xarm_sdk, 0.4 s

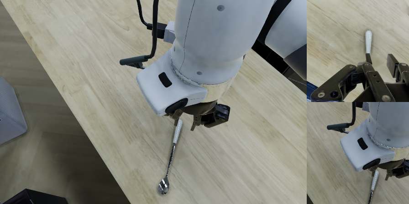R 619 -23 83, 1 1 -100, -51 86 0, 31. Camera 791 70 535, -30 -34 -89, -75 66 0
arm.set_servo_cartesian([619.5, -22.6, 83.4, 179.9, 0.6, -149.1])
arm.set_gripper_position(302)

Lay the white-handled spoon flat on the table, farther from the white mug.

arm.set_servo_cartesian([642.3, -22.2, 42.7, 179.8, -0.2, -147.1])
arm.set_gripper_position(309)
